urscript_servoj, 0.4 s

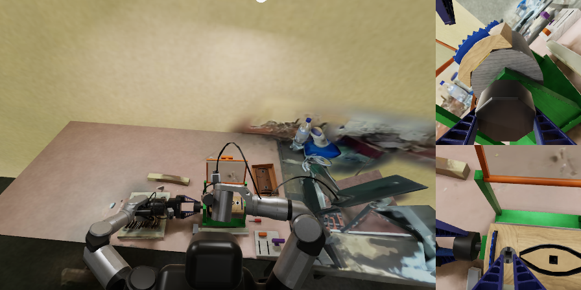R joints 36 -161 -90 -111 -103 72 -9, 395 -20 223, 58 12 -81, 13 -99 -6, 12. L joints 111 149 95 -82 19 -64 85, 405 72 105, 0 -100 1, -65 -1 -76, 54. Camera -91 -22 1077, 70 -1 -71, 2 -100 3
servoj([0.6370, -2.8138, -1.5729, -1.9354, -1.8021, 1.2499, -0.1573]) # right
rq_move(226) # right
servoj([1.9319, 2.6021, 1.6537, -1.4228, 0.3320, -1.1202, 1.4788]) # left
rq_move(121) # left

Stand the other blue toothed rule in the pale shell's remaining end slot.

servoj([0.7675, -2.3554, -1.5723, -2.3039, -1.5836, 0.9398, -0.2363]) # right
rq_move(165) # right
rq_move(182) # left
